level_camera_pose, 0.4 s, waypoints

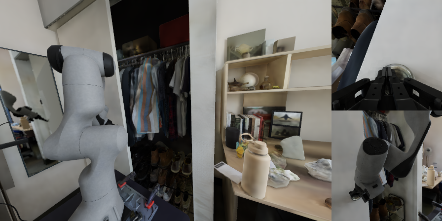R -461 308 866, 42 71 57, -89 21 40, 1. Camera 494, -1 17 99, 100 7 0
R385577466542571557411521540001

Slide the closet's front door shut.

R410576457547569555413529539000
